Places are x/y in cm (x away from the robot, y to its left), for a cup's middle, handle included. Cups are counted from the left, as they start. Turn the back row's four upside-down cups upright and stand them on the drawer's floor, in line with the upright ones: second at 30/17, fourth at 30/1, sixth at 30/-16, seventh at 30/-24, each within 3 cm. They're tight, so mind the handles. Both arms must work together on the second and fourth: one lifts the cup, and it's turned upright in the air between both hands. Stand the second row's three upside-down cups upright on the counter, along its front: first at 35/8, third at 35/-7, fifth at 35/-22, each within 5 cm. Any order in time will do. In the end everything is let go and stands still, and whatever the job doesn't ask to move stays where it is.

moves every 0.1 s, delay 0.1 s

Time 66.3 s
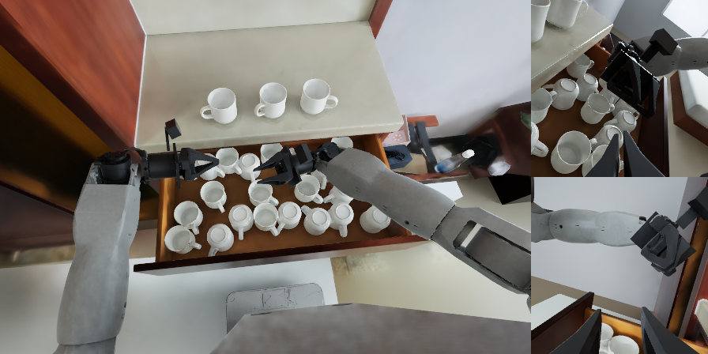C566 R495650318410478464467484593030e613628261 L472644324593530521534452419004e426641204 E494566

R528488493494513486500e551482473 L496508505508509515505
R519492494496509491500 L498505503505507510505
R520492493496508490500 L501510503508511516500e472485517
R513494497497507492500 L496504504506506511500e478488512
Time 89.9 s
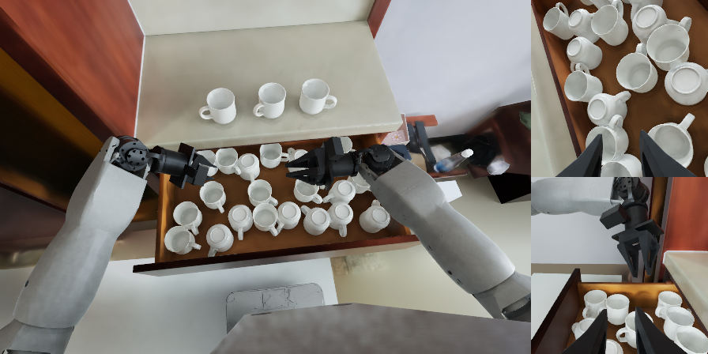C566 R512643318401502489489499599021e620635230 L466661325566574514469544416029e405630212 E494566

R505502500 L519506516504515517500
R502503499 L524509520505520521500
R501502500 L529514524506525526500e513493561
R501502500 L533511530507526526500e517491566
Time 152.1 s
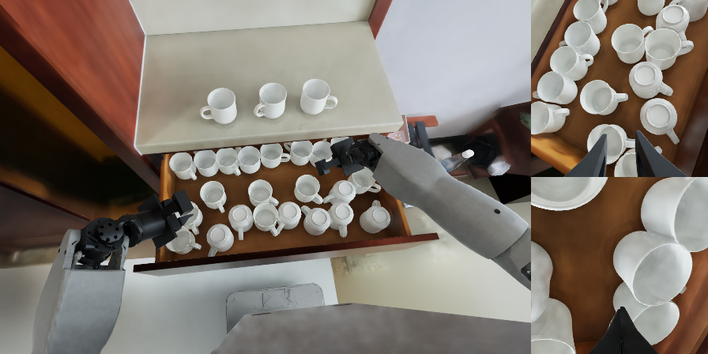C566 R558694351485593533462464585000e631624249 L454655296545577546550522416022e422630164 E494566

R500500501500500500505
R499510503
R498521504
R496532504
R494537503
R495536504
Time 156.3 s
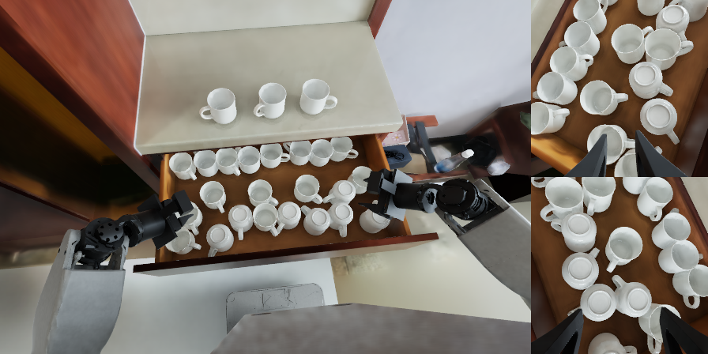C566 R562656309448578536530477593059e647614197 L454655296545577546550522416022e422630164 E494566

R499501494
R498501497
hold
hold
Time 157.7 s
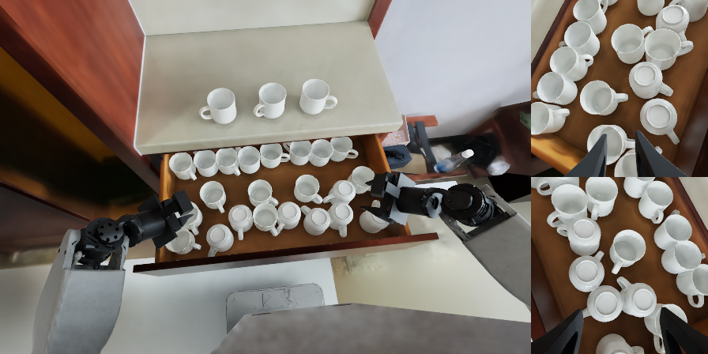C566 R562655307447577536531478592059e646614194 L454655296545577546550522416022e422630164 E494566

done
